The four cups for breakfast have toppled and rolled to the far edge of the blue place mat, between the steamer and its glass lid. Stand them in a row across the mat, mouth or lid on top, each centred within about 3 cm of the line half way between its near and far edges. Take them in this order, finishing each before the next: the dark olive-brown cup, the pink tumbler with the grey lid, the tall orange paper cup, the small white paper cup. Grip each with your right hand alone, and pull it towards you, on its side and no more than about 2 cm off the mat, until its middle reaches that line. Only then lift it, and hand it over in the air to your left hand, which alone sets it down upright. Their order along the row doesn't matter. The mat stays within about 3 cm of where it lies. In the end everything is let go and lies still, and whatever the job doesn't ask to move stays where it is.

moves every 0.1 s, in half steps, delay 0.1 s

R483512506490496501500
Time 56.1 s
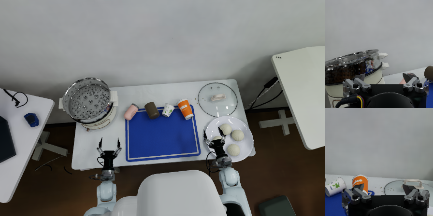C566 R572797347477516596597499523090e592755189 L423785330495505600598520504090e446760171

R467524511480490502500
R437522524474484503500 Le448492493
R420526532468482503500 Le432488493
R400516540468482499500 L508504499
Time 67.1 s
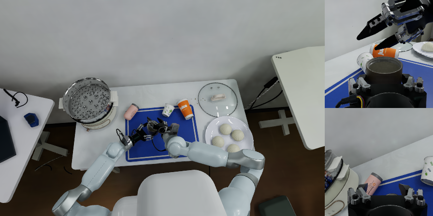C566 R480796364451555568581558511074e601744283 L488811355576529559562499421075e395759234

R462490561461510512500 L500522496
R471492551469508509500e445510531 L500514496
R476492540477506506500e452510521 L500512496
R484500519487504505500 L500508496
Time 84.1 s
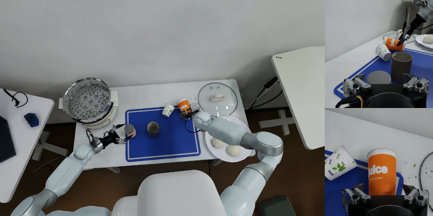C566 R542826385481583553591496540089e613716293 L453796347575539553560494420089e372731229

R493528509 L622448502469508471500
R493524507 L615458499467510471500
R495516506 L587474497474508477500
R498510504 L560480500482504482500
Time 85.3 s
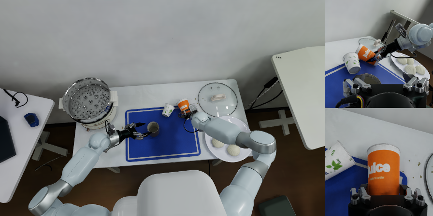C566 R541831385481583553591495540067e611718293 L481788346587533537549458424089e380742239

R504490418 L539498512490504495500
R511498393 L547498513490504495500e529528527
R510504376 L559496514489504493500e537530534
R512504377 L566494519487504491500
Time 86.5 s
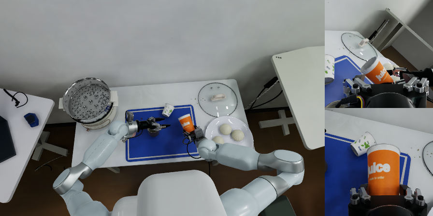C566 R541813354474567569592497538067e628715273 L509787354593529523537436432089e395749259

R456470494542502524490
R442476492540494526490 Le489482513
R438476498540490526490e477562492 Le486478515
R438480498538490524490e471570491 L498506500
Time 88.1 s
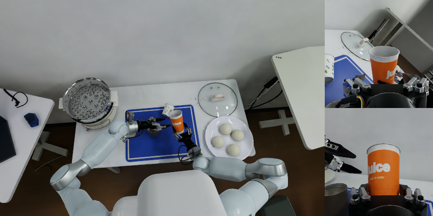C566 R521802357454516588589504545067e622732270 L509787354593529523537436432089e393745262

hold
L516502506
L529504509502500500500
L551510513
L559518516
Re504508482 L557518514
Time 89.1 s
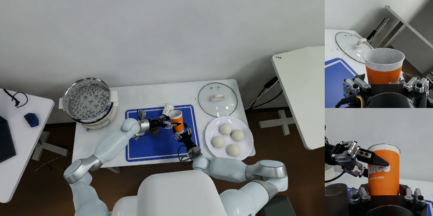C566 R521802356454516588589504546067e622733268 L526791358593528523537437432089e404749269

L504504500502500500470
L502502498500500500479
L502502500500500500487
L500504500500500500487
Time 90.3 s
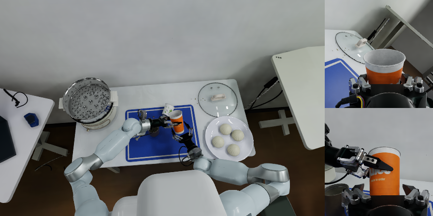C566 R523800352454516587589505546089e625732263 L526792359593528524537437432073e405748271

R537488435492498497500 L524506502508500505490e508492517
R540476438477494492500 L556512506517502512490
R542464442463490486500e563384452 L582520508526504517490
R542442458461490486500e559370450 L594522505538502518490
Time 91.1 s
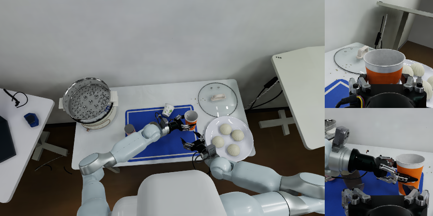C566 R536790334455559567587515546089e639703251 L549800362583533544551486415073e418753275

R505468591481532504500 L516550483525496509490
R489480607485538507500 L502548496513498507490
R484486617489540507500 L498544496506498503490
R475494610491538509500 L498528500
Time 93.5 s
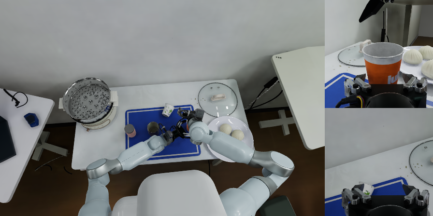C566 R535788372486570570596526493089e621727275 L550814359581532550553499415089e422758271

R478514504494504501500 L481474490
R457526506486510503500 L462466480
R416540512476514504500 L441464462500500498500
R394550518469518505500 L435458449498498498500
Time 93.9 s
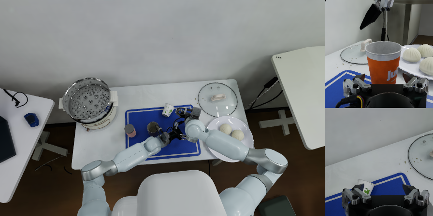C566 R530794372492577563595524482089e612732282 L542812354580532550553500415089e413756267

R377552522469518509500 L425464430490494501500
R381554522469518509500 L424468414483492504500
R411558521475514506500 L427474404481488506500
R438560522483510504500 L431478403481482504500e432484413
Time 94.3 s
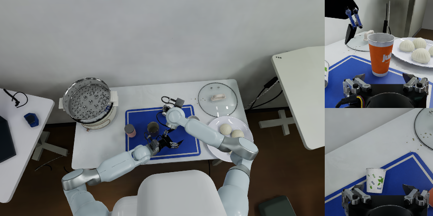C566 R510805376496589546591523465089e591740294 L523811338574544551559494420089e396752254

R468548515490506503500 L437484403480480504500e445488410
R483532508494502501500 L439490406478480504500
R494514503e497488512 L455486429484484502500
R496504500e505482513 L469488449488488501500
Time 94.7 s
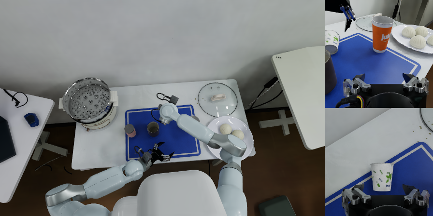C566 R506812378496591541589522460089e583741298 L509813319564556553570486430089e386748241

L488484479496494498500
L500484500
L505484511
L505484511
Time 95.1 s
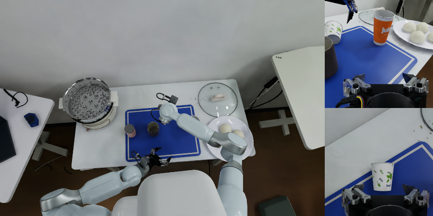C566 R506812379496591541589522461089e583739299 L507813315562558553572484433089e383747237

L505484511
L505484511
L503488506
L502492504
L502496504
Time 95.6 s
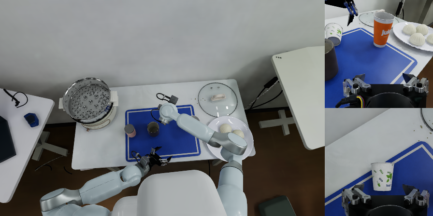C566 R506812378496591541589522461089e583739299 L508811316563556554572484433089e383747237

hold
hold
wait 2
R500508502
R500514504
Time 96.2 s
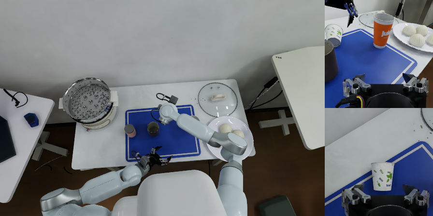C566 R506812379495591541589522461089e583739299 L508811316563556554572484433089e383747237

R499526506
R497532506
R499538506
R499538508e489498505
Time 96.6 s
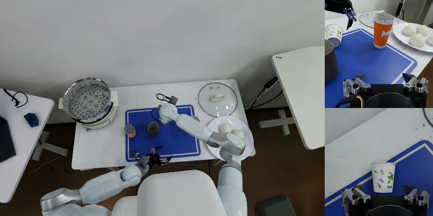C566 R506817380495591542589522461089e582740299 L508811316563556554572484433089e383747237

R499538508e489498505
R499534512
R497534512
R497536510
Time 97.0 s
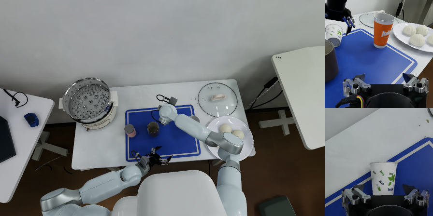C566 R506824383496591542589522461089e579741299 L508811316563556554572484433089e383747237

R497536506
R499532506
R498526504
R498520502
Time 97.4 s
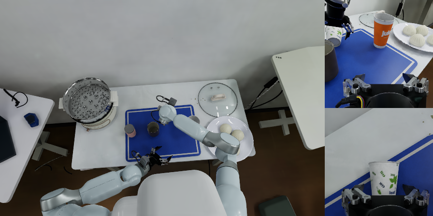C566 R505830385496591541589522461089e577742299 L508811316563556554572484433089e383747237

R498512500500498500460
R500506498500498500460
R502504498500500498466
R502502500500500498485
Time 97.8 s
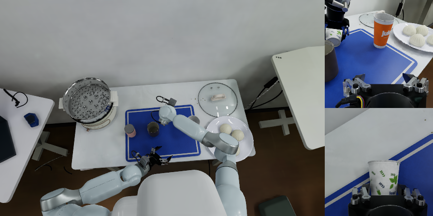C566 R505831385495591542589522461058e576742299 L508811316563556554572484433089e383747237

R500502498498500500488
R500502498498500500488
R500502498500500500488
R504496476
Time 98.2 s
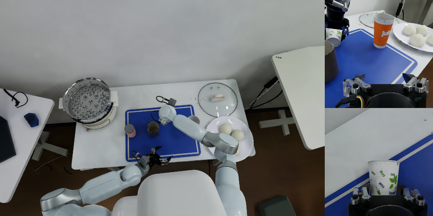C566 R505831385495591542589522461058e577742298 L508811316563556554572484433089e383747237

R509488453
R514490417 L496498502
R519496391 L494498501498498502500
R522506376 L479490508496494504500
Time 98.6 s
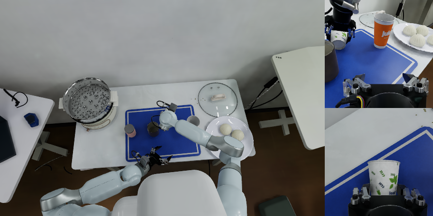C566 R507829370496591542589523461058e585744293 L507811316562557554573484433089e383746237

R524506378e560524442 L469482513496494504500
R520502401e545518452 L453472524493490507500
R511500425 L445468531491488509500
R508476461502498500490 L448452539489486509500
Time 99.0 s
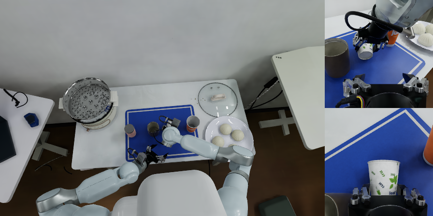C566 R510829350496591542589522461058e594747285 L499807320556563554578484440089e381743238

R504458480504496498490 L447450545487484511500
R506440499522488498490 L467442551489484507500
R507432507536478498490 L479444550487486507500
R522450496543468496490 L499448546487488505500e517492570
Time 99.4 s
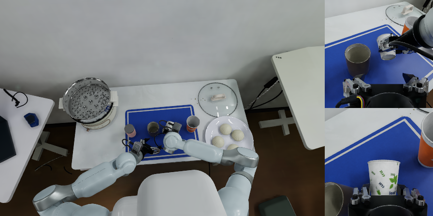C566 R511819349493584554593526473058e602744282 L490798329544573552586483452089e381742243

R534462497547464495490 L509448549489488505500e520486584
R541478492545466490490 L520456544489492505500
R533482493545468492490 L530458541490494503500
R515482493545470494490 L540462542488494503500
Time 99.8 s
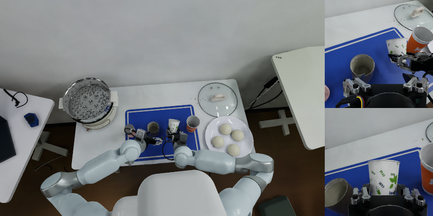C566 R515811351477559577596527508058e613739275 L493790337538579548590481460089e388741259

R504482496545474494490 L550462543488494501500e548476599
R488484499545478494490 L552464541490494501500e543462595
R480486500545480496490 L547472535492496503500
R474492497534484497490e488528483 L540480524494498501500
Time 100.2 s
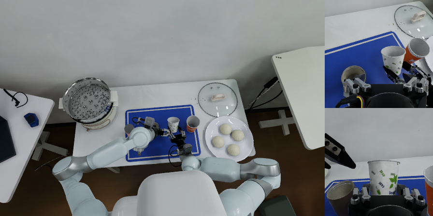C566 R512804353464530588593517532058e617738270 L504783345535583542591479466089e397738274

R478496498524488498490e488528483 L530488517494498499500e519464548
R486496501512494501490 L515494510e503464532
L501498506
L500504498
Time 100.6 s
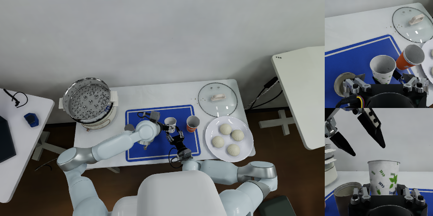C566 R510804353460521589591512539058e616742268 L507781347535584541592478467089e401734281

L502504496
L500502496
L500502496
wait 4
L503510506
L509520513
L512532519498500502500e508476523
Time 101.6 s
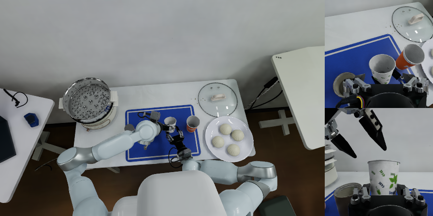C566 R510804353459521589591512539058e615742268 L508782348535584541592477467089e401733283

L514540521e509468529
L511544529
L513550527
Re501508486 L514544519e516484522
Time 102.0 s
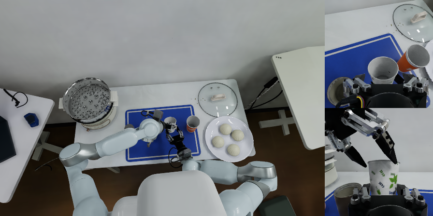C566 R510804353459521589591512539058e616742268 L512791353535585540592477467089e404730286

Re502508484 L511538515e512472525
R502504498 L505524515
R500502498 L505518511
L503508506500500502465e505486511
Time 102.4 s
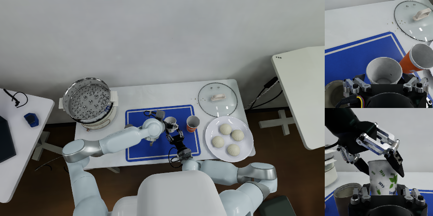C566 R510804353459521589591512539058e616743267 L513797355535585539592477467089e406728289

L502504502500500502465e503486510
L500498504502500500475
L502500504502500500487
L502498502500500500487
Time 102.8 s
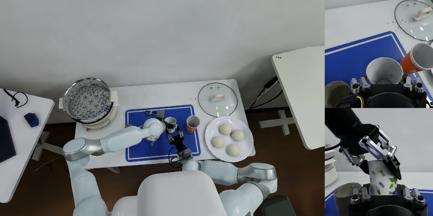C566 R510804353460521589591512539058e616743266 L514797355535585539592478467068e406727290

L500498502500500500487
R500500498500500500533
R500498498500500500533
R502498496500500500526
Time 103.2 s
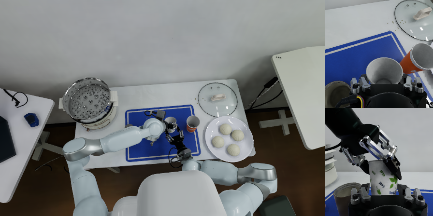C566 R510804353459521589591512539082e616743266 L514797355535585539592478467068e406726291

R502498496500500500508 Le499470514
R508498485 Le498464518
R513496475e513500475
R520496460e519496466 L504504502499498492490
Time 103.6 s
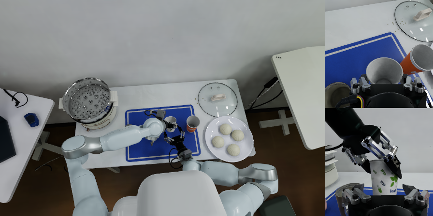C566 R510803350459520589591512539089e617742264 L514797356534585540592478467068e406723291

R525494452 L505504507495496485490
R527494450 L504512519500486476490e481504486
R529494453498498498500 L511516527505478466490e480520476
R541494454497492492500 L505540511521478492490
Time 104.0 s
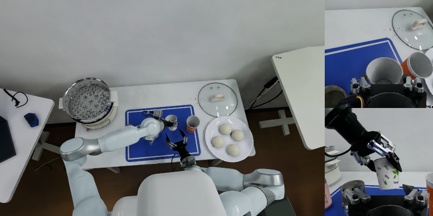C566 R515801341458521589591512540089e623738258 L516797360546577544589462474068e406727290

R555492455497486488500 L502552500534474519490
R570494461497490490500e554430461 L521552474535480530490
R582494468499496492500e549434457 L517554472535484534490
R583494472500502498500 L508560481529486529490e582556500
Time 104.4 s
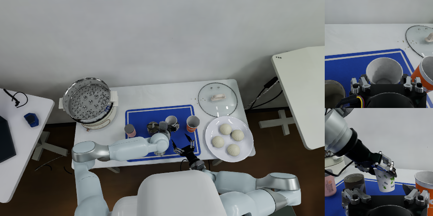C566 R526799333453524585588507547089e631727253 L515806361520567572598487485068e415737288

R585496472500506502500 L506568484524486522490e576560487
R575498475500508502500 L499564490513490513490
R567500476500508504500 L503556490506498505490
R552500483500508504500 L496534504
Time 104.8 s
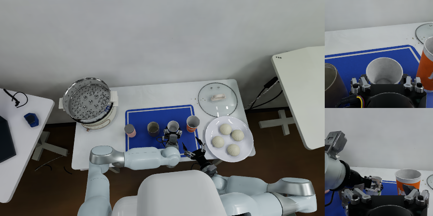C566 R540797328456522587590510543089e636718248 L516816359508559580600499491068e427746286

R544504486500508502500e508486477 L500526500
R533502489500506502500e506492477 L502514502e501512490
R529504491 L504510500e501512488
R519504496 L500508498
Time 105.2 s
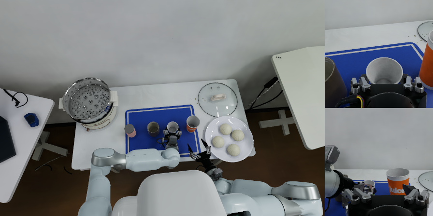C566 R546797326459521589591512540089e638716245 L516820358508559580600499491068e428749284

R510502501
R504500502
hold
hold
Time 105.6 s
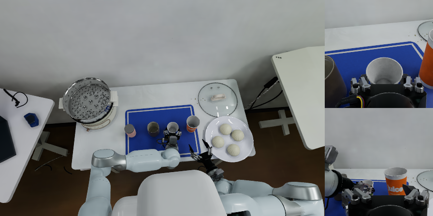C566 R547797326459521589591512540089e638715244 L516820358508559580600499491068e428749284

hold
hold
hold
hold
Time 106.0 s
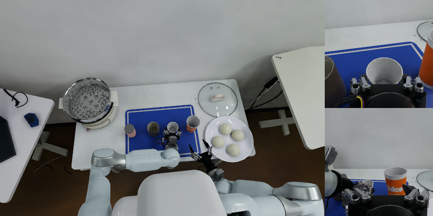C566 R547797326459521589591512539089e638715244 L516820358508559580600499491068e427749284

hold
L500502500500500500523
L500500498500500500523
L500496498500500500518
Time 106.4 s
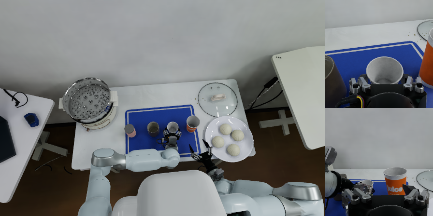C566 R547797326459521589591512539089e638715244 L516821358508559580600499491085e427749284

L502494496500500500505
L500482482
L499470468e484512482
L503456450e478516476
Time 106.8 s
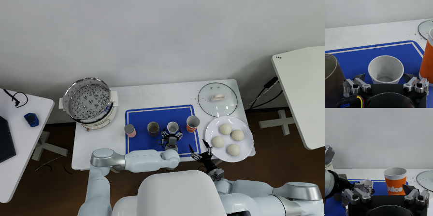C566 R547797326459521589591512539089e638715244 L515818355508559580600500491089e426749283

L500452438
L505454446
L506462458
L504478478e494514483
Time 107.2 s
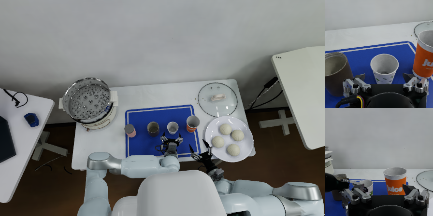C566 R547797326459521589591512539089e638715244 L515810344508559580600499491089e422751280

L503490492e498514484
hold
L504494502
L504494502
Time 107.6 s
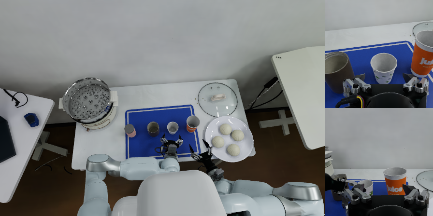C566 R547797326459521589591512539089e638715244 L514810343508559580600499491089e422752278

L504494502
L504496500
hold
hold
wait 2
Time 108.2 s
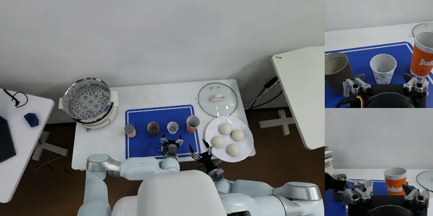C566 R547797326459521589591512539089e638715244 L515809343508559580600499491089e422752278

hold
hold
hold
hold
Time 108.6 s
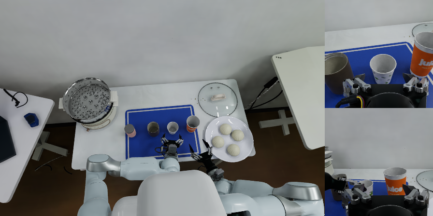C566 R547797326459521589591512539089e638715244 L515809343508559580600499491089e422752278

hold
hold
hold
hold
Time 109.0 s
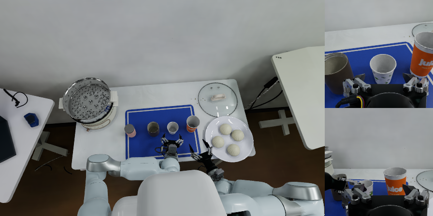C566 R547797326459521589591512539089e638715244 L515809343508559580600499491089e422752278

hold
hold
hold
hold
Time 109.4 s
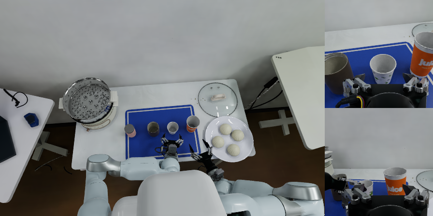C566 R547797326459521589591512539089e638715244 L515809343508559580600499491089e422752278

done
